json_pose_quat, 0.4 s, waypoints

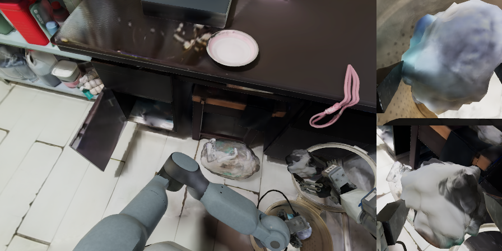R 439 -168 565, 58 57 -58, 80 -53 28, 80. L 319 -308 229, 31 -50 -81, -77 -63 10, 93. Camera 111 81 1195, 44 18 -88, 39 -92 0
{"right": {"position": [0.439, -0.168, 0.565], "rotation": [0.097, -0.749, -0.477, -0.450], "gripper": 0.080}, "left": {"position": [0.319, -0.308, 0.229], "rotation": [0.172, 0.866, -0.392, 0.257], "gripper": 0.093}}

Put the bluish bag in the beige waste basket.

{"right": {"rotation": [0.097, -0.749, -0.478, -0.450], "gripper": 0.040}, "left": {"position": [0.317, -0.308, 0.218], "gripper": 0.060}}
